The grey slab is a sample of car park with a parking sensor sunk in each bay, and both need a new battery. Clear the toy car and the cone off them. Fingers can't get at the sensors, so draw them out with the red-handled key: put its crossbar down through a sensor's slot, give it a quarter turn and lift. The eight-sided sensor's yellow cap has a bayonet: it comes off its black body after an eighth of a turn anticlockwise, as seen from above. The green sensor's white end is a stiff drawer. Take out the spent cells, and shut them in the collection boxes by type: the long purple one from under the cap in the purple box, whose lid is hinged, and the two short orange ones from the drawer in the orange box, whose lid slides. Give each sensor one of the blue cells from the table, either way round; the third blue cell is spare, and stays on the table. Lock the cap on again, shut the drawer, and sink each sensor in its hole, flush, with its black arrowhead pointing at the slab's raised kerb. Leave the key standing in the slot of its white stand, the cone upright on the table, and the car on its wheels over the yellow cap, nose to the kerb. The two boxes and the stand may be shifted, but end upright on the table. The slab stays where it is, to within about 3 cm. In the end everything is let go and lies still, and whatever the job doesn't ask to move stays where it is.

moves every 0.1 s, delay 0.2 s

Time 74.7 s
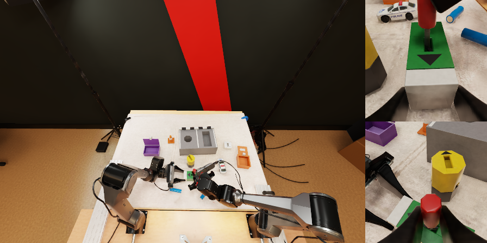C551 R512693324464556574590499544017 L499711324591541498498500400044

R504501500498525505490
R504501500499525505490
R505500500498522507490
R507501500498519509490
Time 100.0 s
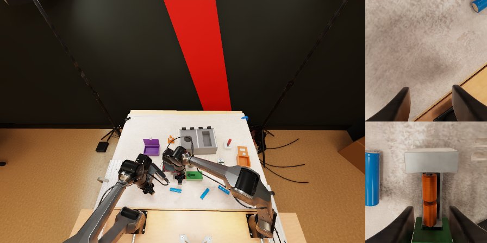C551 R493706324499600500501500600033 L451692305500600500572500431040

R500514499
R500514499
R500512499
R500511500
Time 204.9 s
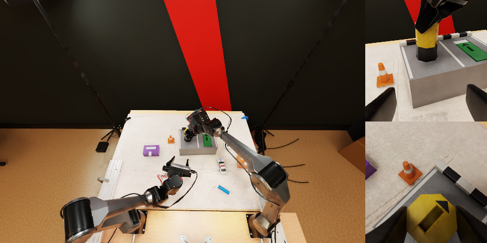C551 R506676379454578542570502572046 L495679338525524594597499474068

R500512497497500498490
R500511497
R500507498
R500504498
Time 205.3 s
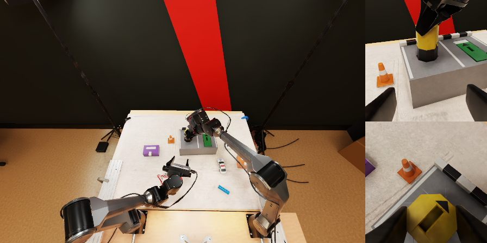C551 R506678379455579541570502571046 L495679338525524594597499474068

R500502498
R500501498
hold
hold
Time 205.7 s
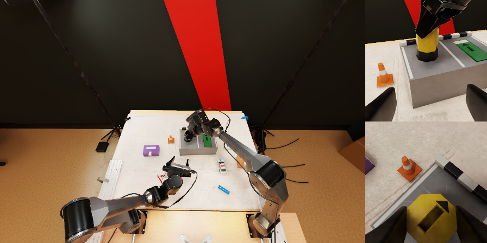C551 R506679379455580541570503572046 L495679338525524594597499474068

R500509499
R500517499
R499523499
R499527500
R499526500500500499490
R499523500
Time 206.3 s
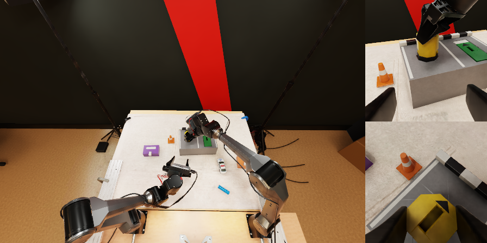C551 R506682378455580541570503571046 L495679338525524594597499474068

R500520500
R500516500
R500512500
R500510500
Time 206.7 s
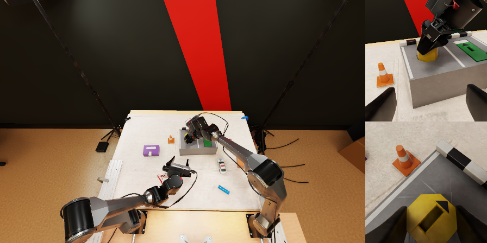C551 R505689378456580541570502571046 L495679338525524594597499474068

R500508500
R500506499
R500505499
R500505499
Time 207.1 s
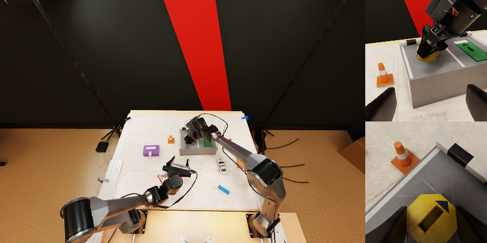C551 R505690378456580541570502571046 L495679338525524594597499474068

R500504499500500500515
R500504499500500500515
R500503499500500500513
R501502500
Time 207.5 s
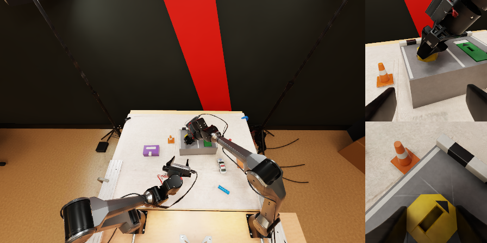C551 R505691378456580541570502571052 L495679338525524594597499474068

hold
hold
hold
hold
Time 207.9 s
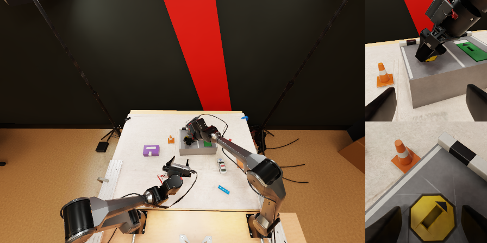C551 R505691378456580541570502572059 L495679338525524594597499474068

hold
R501492500
R501484499
R512481490499504499509
R522478482499508498509
R531483475498511498505
R536493472497513497500
R536500471496513497500
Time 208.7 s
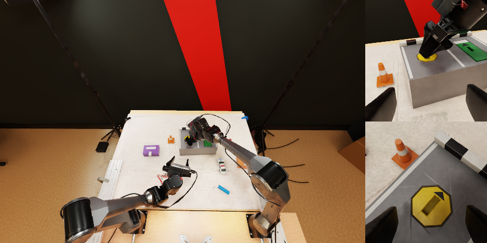C551 R509687375459580543573502568067 L495679338525524594597499474068

R536502470496513497500
R536501470496513497500
R536500471496513497500
R536501471496513497500
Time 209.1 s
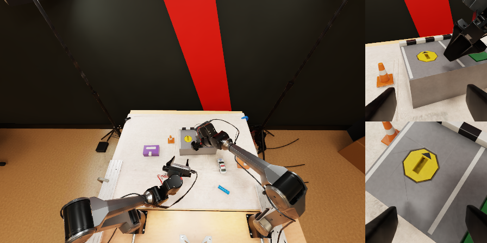C551 R518686366466583545581502559067 L495679338525524594597499474068

R537502470496514497500
R537502471496514497500
R537506471495514498500
R537509472495514498500
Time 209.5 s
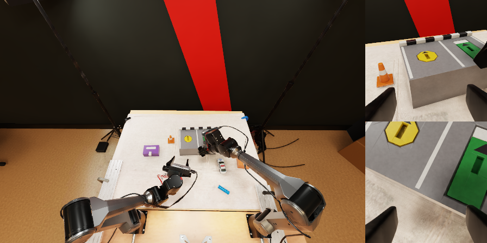C551 R530686355475585546589501545067 L495679338525524594597499474068

R537512472495514498500
R537515473495514497500
R536518474495514497500
R535520475495514498500
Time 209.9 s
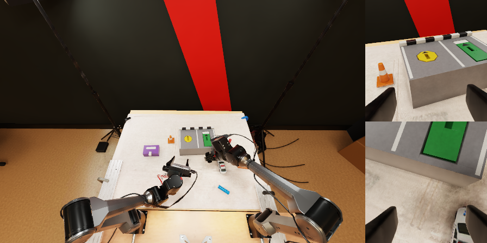C551 R540688345483588545595502532067 L495679338525524594597499474068

R525514483497510498500
R522513486497509498500
R519512488498508499500
R519513488498508499500
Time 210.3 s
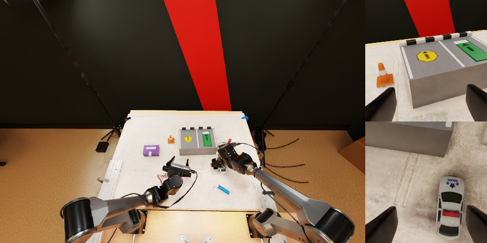C551 R549694338490590543598501520067 L495679338525524594597499474068

R516511491498507499500
R510510498499505499500
R506508502500503500500
R505508504
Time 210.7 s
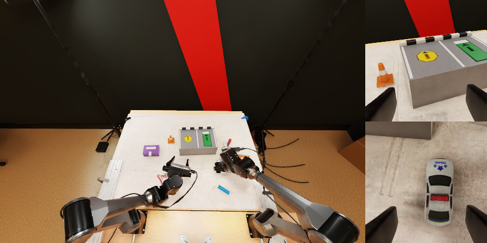C551 R554698333494591541599501513067 L495679338525524594597499474068

R504509504
R503511504
R502512503
R502510502
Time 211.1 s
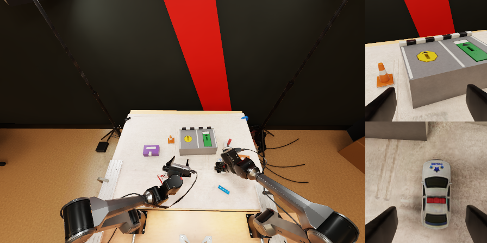C551 R555700334494590542599501511067 L495679338525524594597499474068

R502509502
R502508502
R503507501
R503505500
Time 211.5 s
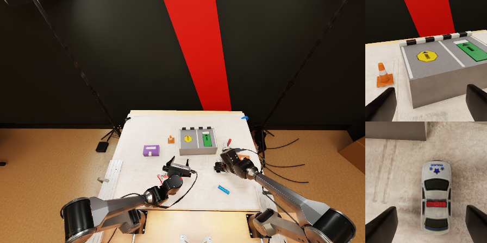C551 R555702335494590542599501510067 L495679338525524594597499474068

R502505500
R502504500
R502504499
R502503499
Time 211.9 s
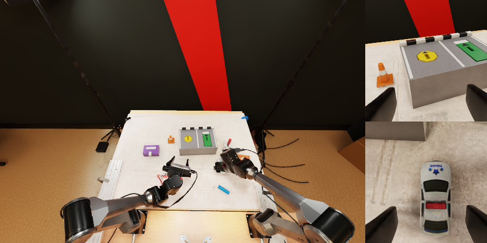C551 R555703336495590542599501510067 L495679338525524594597499474068

R501502499
hold
hold
hold
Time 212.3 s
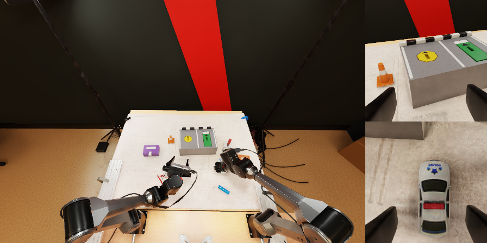C551 R555703336495591542599501510067 L495679338525524594597499474068

hold
R500508504500501499500
R500515508
R501514508
R501512508
R500510508
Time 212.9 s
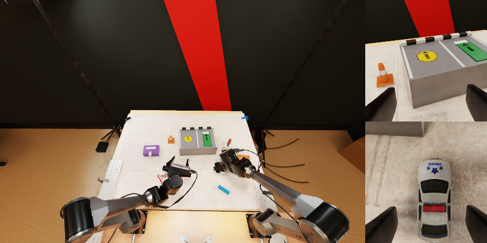C551 R555706336496591540599500510067 L495679338525524594597499474068

R500509508
R500508507
R499507506
R499507505
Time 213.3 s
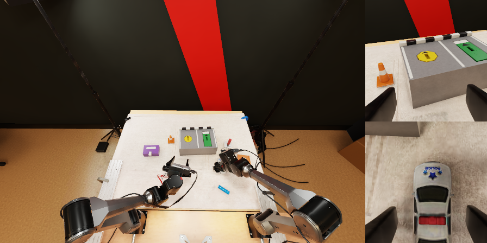C551 R556710338496591541600500510067 L495679338525524594597499474068

R499506505
R499505504
R499504504
R499502503
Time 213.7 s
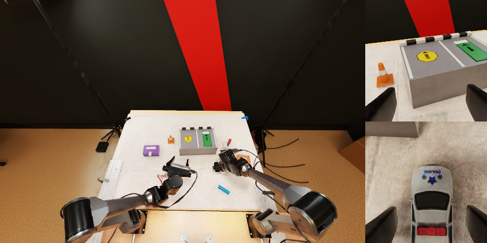C551 R556713340496591541600500510067 L495679338525524594597499474068

R499501502
hold
hold
hold
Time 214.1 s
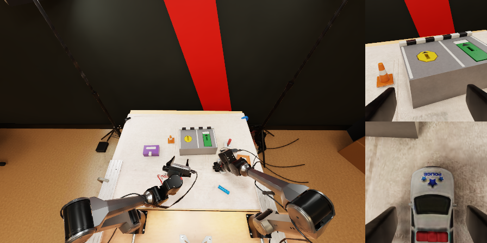C551 R556714340496591541600500510067 L495679338525524594597499474068

R500500501501501501460
R500500500501501501460
R500500500500501500460
R500499500500501500461
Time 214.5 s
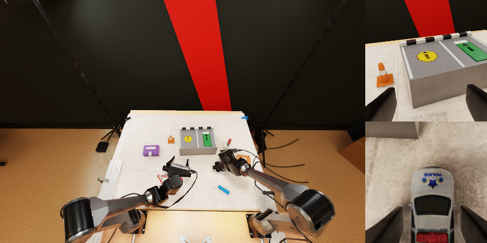C551 R556714340496591541600500510047 L495679338525524594597499474068

R500499500500501500461
R500499500500500500461
hold
hold
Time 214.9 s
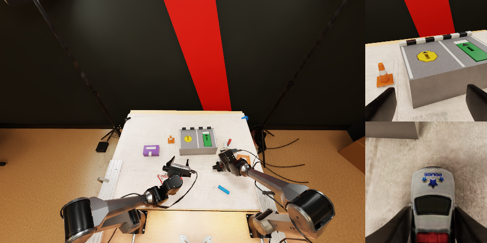C551 R556714341496591542600500509040 L495679338525524594597499474068

R500490500
R500481500
R492464506500501500490
R484449513
R475438519502502501490
R471434521
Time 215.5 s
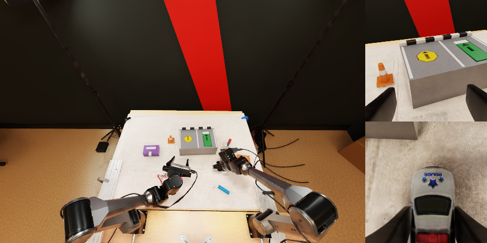C551 R555709341497592539600500509040 L495679338525524594597499474068

R466437523
R464442524501502500490
R464460523
R465473523
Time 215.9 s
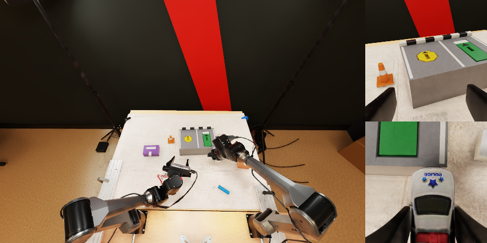C551 R545689349496591542600501507040 L495679338525524594597499474068

R466481523
R476488516
R475492516500501499490
R471496519
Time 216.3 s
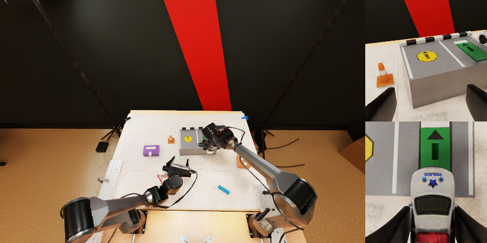C551 R534680358497591541600501506040 L495679338525524594597499474068

R465497524
R474497518
R474498518501501500490
R471499520
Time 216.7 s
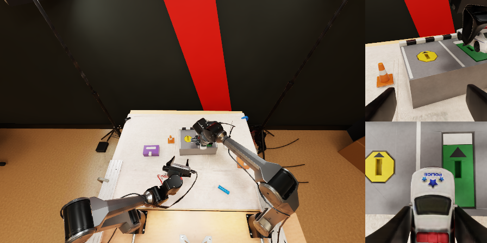C551 R525680364497592540600501505040 L495679338525524594597499474068

R465500524
R473500517
R476502515
R478502515501501499490
